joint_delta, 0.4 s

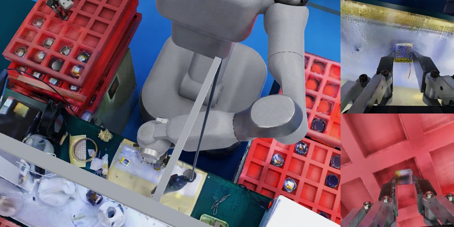R joints -150 52 94 113 -15 11 -65, 34 -577 48, 2 0 -100, 97 -25 2, 22. L joints 148 76 -88 -88 1 -10 57, 443 16 15, 1 0 -100, -17 98 0, 24. Camera 736 191 1313, -35 -15 -92, -40 92 0

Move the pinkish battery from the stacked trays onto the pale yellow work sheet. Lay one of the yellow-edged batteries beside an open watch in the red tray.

R487510532512520505473493 L487492498485491502508493
